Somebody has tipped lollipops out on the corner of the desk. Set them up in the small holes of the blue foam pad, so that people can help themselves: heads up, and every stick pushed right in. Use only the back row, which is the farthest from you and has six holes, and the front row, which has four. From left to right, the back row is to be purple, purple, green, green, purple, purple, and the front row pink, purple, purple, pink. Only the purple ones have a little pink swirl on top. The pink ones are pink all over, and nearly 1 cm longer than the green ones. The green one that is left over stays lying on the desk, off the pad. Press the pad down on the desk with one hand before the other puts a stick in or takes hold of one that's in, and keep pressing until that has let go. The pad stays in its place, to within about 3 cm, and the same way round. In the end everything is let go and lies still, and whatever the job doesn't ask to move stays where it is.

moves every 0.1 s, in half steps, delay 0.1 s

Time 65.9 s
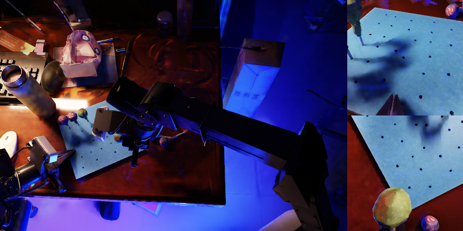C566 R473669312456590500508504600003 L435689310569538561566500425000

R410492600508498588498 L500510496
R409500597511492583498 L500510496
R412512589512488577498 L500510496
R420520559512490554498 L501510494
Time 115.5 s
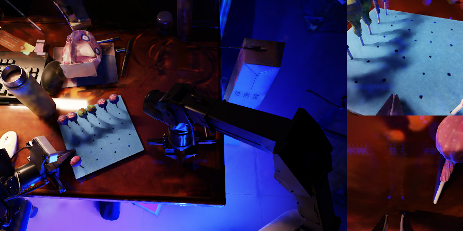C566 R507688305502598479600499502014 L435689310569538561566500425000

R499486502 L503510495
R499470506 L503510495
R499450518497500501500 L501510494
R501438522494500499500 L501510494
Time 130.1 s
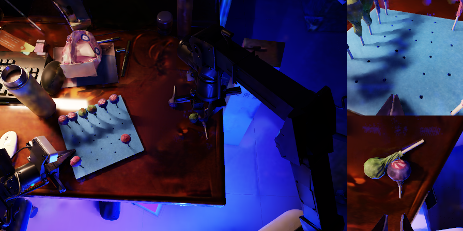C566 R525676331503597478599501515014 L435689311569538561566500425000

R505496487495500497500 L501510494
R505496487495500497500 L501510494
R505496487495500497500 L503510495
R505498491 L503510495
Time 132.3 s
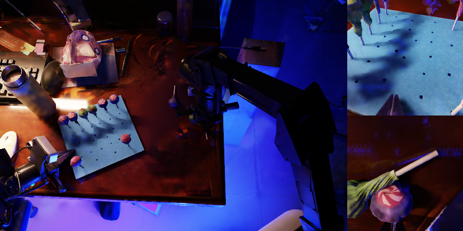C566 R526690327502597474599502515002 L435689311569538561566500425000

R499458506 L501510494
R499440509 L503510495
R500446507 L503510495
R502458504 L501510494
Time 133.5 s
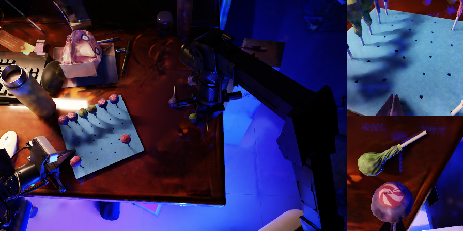C566 R525678328502597474599502515003 L435689311569538561566500425000

L501510494
L501510494
L503510495
L503510495
L501510494
R482492491514490504498 L501510494
R463484485525478508498 L501510494
R429468474548464517498 L501510494
R408458471563456524498 L501510494
R392454470573456530498 L503510495
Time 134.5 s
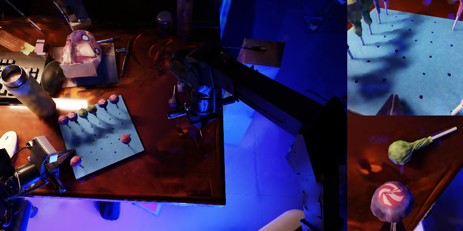C566 R518675323499600491595504530003 L435689311569538561566500425000

R387456474575460534498 L503510495
R385466473578466537498 L501510494
R380472475578472542498 L501510494
R377482473577482546498 L501510494
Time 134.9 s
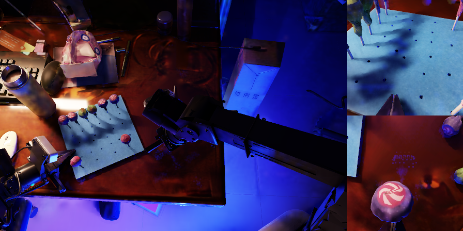C566 R498670314477592531582501557003 L435689311569538561566500425000

R374486473574488551498 L503510495
R375492474568496555498 L503510495
R376494477563500559498 L501510494
R400508500543504545498 L501510494
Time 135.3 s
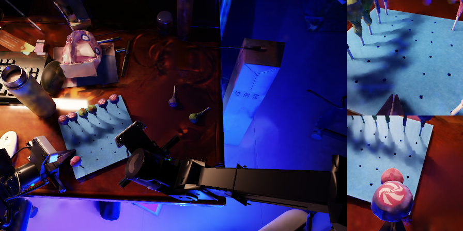C566 R477672306451563560576497565003 L435689311569538561566500425000

R423512524529506534498 L501510494
R450510540515506521498 L501510494
R464508537509504512498 L501510494
R479496523504504509498 L503510495
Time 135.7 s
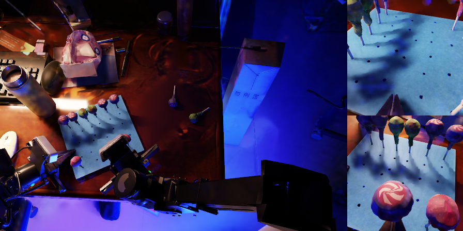C566 R464679308444546569576497564003 L435689311569538561566500425000

R488490509502502508498 L503510495
R492486502502500508498 L501510494
R493486500502500508498 L501510494
R495488501503500507498 L501510494
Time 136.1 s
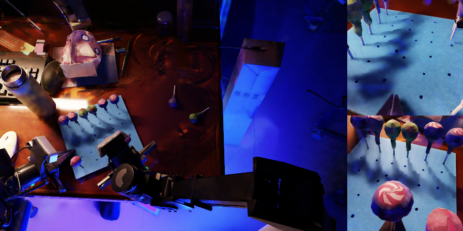C566 R463679310444545570577498564003 L435689311569538561566500425000

R496490502501502505498 L501510494
R497492501 L501510494
R500496500 L503510495
R500496500 L503510495
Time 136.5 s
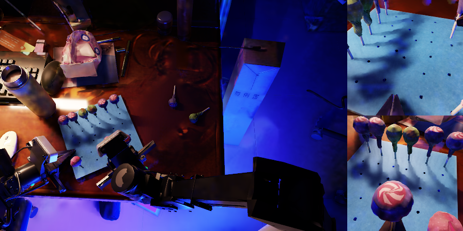C566 R462679310443543570577499564003 L435689311569538561566500425000

R499496502 L501510494
L501510494
L501510494
L501510494
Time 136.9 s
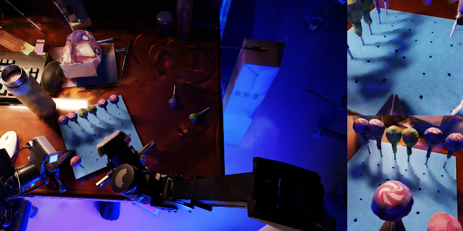C566 R462678311443543570577499563003 L435689311569538561566500425000

L501510494
R501502494500496500498 L503510495
R504504489500490500498 L503510495
R503508488500490500498 L501510494
R499506490500490500498 L501510494
R499508495501494503498 L501510494
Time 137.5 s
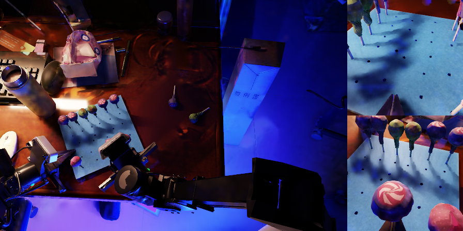C566 R463680309441543568576499566003 L435689311569538561566500425000

R500514496 L501510494
R499518497 L501510494
R499522497 L503510495
R499522497 L503510495
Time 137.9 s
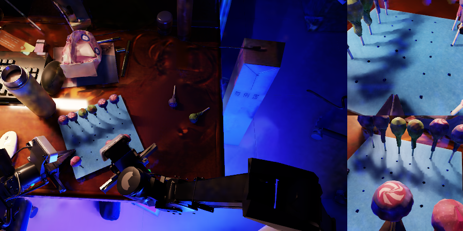C566 R463681309440542568575500566003 L435689311569538561566500425000

R501522498 L501510494
R502518497 L501510494
R502514497 L501510494
R502510497 L501510494
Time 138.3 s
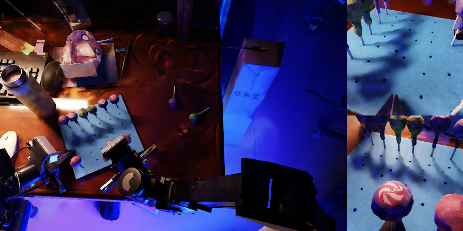C566 R462683309439541568575501566003 L435689311569538561566500425000

R502510497 L503510495
R502510497 L503510495
R502510497 L501510494
R502510497 L501510494
R502508497 L501510494
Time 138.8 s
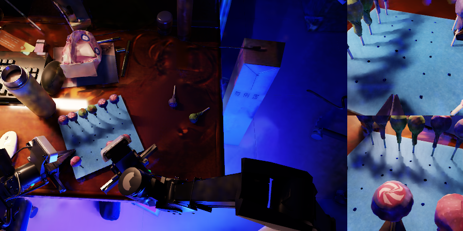C566 R462684309439541568575501567003 L435689311569538561566500425000

R502508497 L501510494
R502508497 L503510495
R502506497 L503510495
R502506497 L501510494
R501506498 L501510494
R501504498 L501510494
R501504498 L501510494
R501504498 L501510494
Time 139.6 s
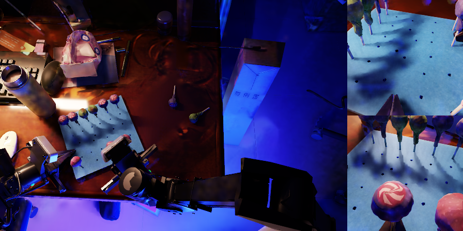C566 R463684309439541567574500567003 L435689311569538561566500425000

L501510494
L501510494
R501502498499500497514 L501510494
R501502498499500497513 L501510494
R500500500500500500510 L503510495
R495482509502502508500 L501510494
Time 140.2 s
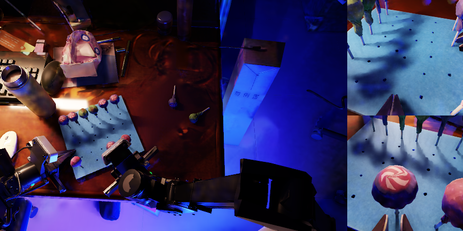C566 R464687307440546566573498568014 L435689310569538561566500425000

R494478510504502509500 L501510494
R496484507501502505500 L501510494
R511480490 L501510494
R524476475 L501510494
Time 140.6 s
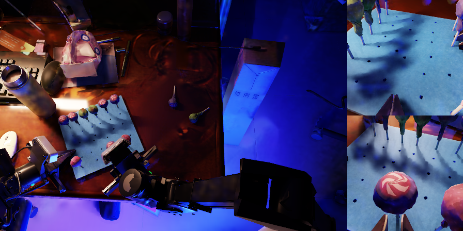C566 R463686308439544566573499568014 L435689310569538561566500425000

R533456464 L501510494
R535442461 L501510494
R534418494506498483500 L501510494
R533408527514494462500 L501510494
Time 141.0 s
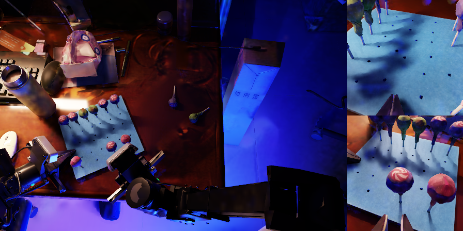C566 R468676302439543566573499569014 L435689310569538561566500425000

R543428561518482434500 L503510495
R552456573519472414500 L501510494
R559480577517462401500 L501510494
R559482573513456401500 L501510494
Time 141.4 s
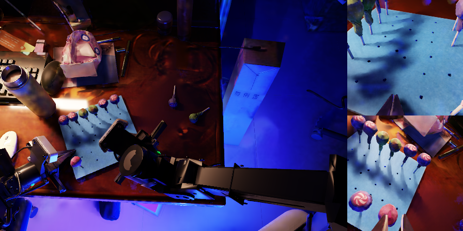C566 R475662314451557566559466573014 L435689310569538561566500425000

R557490569508448405500 L501510494
R556506566504442404500 L501510494
R557520564499436408500 L501510494
R555526561496432414500 L501510494
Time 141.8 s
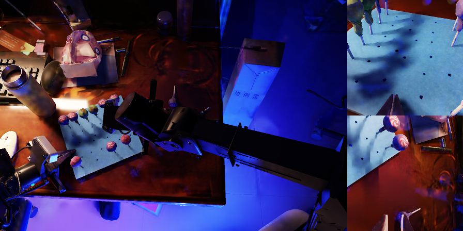C566 R483658329470576558507441581014 L435689310569538561566500425000

R551534559493426419500 L501510494
R549540558491422422500 L501510494
R549548555487418429500 L501510494
R547550554484416434500 L501510494
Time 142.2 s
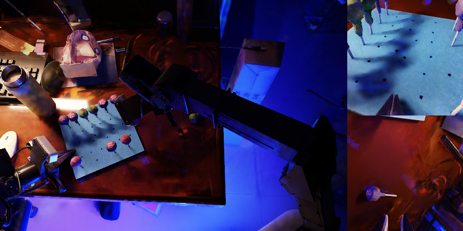C566 R492663342487588546448455572014 L435689310569538561566500425000

R546550551479414441500 L503510495
R546550548476414443500 L501510494
R538540537477428456500 L501510494
R533534522478440466500 L501510494
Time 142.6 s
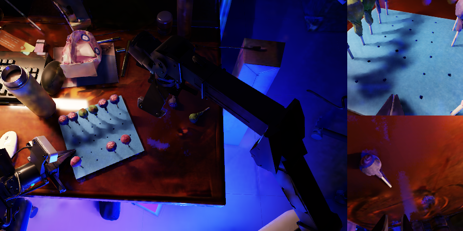C566 R499672354499595533409485539014 L435689310569538561566500425000

R519518504486464480500 L503510495
R510510492490482489500 L501510494
R503504488494494494500 L501510494
R503502490 L501510494
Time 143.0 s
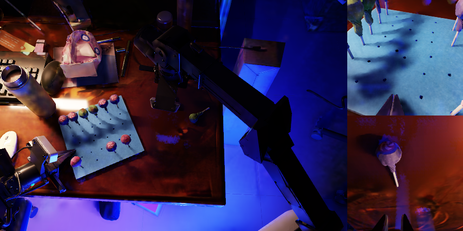C566 R502675357503596527402497521014 L435689310569538561566500425000

R505504491 L501510494
R505504491 L503510495
R503504495 L501510494
R502502497 L501510494
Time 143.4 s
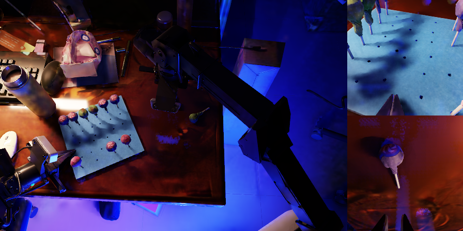C566 R502675356504597526402499520014 L435689310569538561566500425000

L501510494
L503510495
L501510494
L501510494
R500516500498494499500 L501510494
R500534500499486497500 L503510495
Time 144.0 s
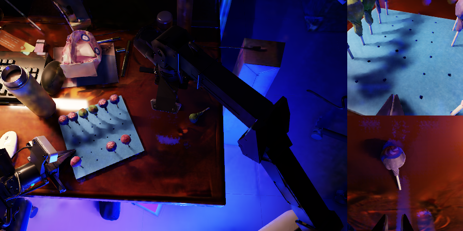C566 R503676356505597525402500520014 L435689310569538561566500425000

R500550500500484496500 L501510494
R497548505502484497500 L501510494
R495540509503490499500 L501510494
R496536507504496500500 L501510494
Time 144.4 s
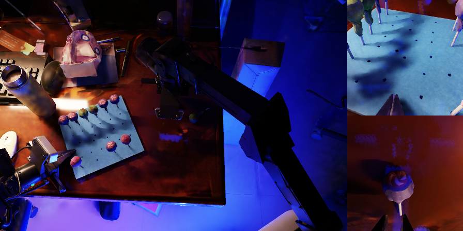C566 R503686355506597523401503511014 L435689310569538561566500425000

R497526505 L503510495
R500516504 L503510495
R499504506503500502485 L501510494
R502500504502500501485 L501510494
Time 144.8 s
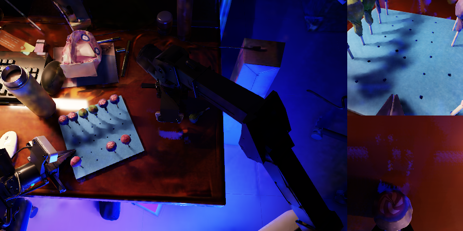C566 R502691355505597524401503510010 L435689310569538561566500425000

R503486502501500498494 L501510494
R504472500 L501510494
R504452498 L501510494
R506442494 L503510495
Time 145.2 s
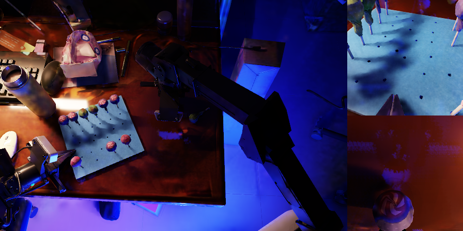C566 R502688355505597524400503509003 L435689310569538561566500425000

R506444494 L501510494
R506454494 L501510494
R505472496 L501510494
R503488499 L501510494
